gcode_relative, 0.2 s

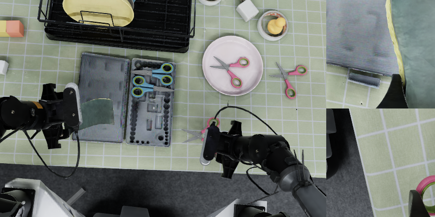R 179 -201 59, -2 20 -98, 98 -17 -5, 31. L 223 183 115, 12 -35 -93, -98 -20 -5, 53. Camera 144 17 864, 16 -7 -98, 8 -99 9

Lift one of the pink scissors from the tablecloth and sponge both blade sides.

T1 G91 G1 X-7.6 Y-7.9 Z-23.8 A-1.0 B-0.3 C-2.7 S0.0
T2 G91 G1 X7.4 Y24.9 Z-1.2 A0.2 B-0.7 C0.6 S12.8
